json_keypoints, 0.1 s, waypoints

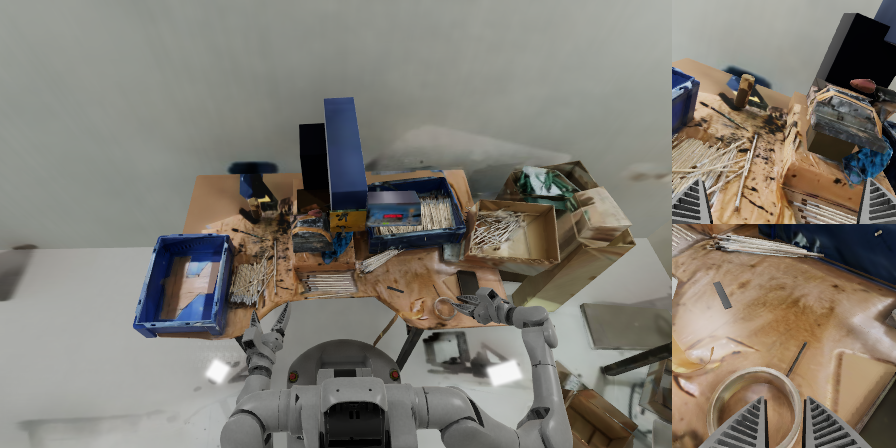R 433 -438 71, 51 46 -73, 68 -73 1, 27. L 358 249 225, 94 -2 -35, 10 -93 34, 119. Camera -131 34 1445, 56 -1 -83, -2 -100 0
{"right": {"points": [372.3, -492.8, 159.1, 416.9, -420.2, 71.3, 449.0, -454.8, 71.7]}, "left": {"points": [245.6, 251.7, 266.8, 365.3, 184.0, 249.0, 351.0, 313.8, 201.6]}}

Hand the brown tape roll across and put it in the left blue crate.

{"right": {"points": [378.6, -498.8, 156.7, 420.2, -425.2, 68.3, 453.4, -459.2, 68.3]}}
